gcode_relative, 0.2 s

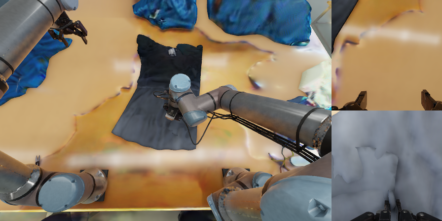R 352 -51 33, -3 1 -100, 41 91 0, 11. L 650 442 259, 0 0 -100, -17 99 0, 87. Camera 77 1 759, 39 -1 -92, -1 -100 0

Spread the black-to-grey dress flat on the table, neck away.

T1 G91 G1 X0.9 Y-13.4 Z36.5 A2.6 B6.2 C3.0 S0.0
